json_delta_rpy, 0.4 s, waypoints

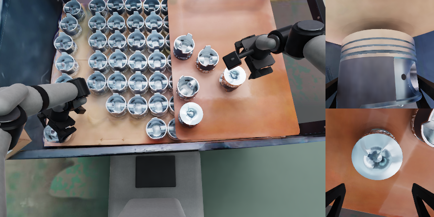R 456 -325 211, -3 -2 -100, 94 33 -3, 89. L 250 378 77, -59 47 -66, -65 -76 4, 82. Camera 168 -23 810, 23 -2 -97, -2 -100 2

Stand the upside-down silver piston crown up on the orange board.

{"right": {"position": {"x": -16.4, "y": 48.1, "z": 19.1}, "rotation": {"roll": 16.2, "pitch": 3.1, "yaw": -3.8}, "grip": 1.00}, "left": {"position": {"x": 28.5, "y": -90.9, "z": 49.2}, "rotation": {"roll": -24.6, "pitch": -6.3, "yaw": -1.9}, "grip": 0.75}}
